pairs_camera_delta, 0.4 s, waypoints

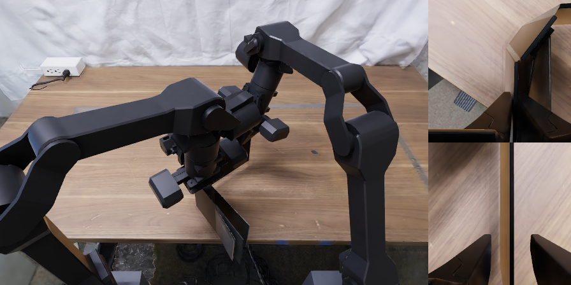R 64 -14 686, -30 78 56, -61 -60 52, 23. L -30 91 592, -7 56 83, 82 -44 37, 2. Camera 628, -1 -69 -73

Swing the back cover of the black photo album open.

R: position x=+0 y=+5 z=+5 rotation rx=-0.1 ry=+0.0 rz=+0.0 grip=-1 | L: position x=+1 y=+0 z=+0 rotation rx=-0.2 ry=-0.4 rz=+0.0 grip=-2
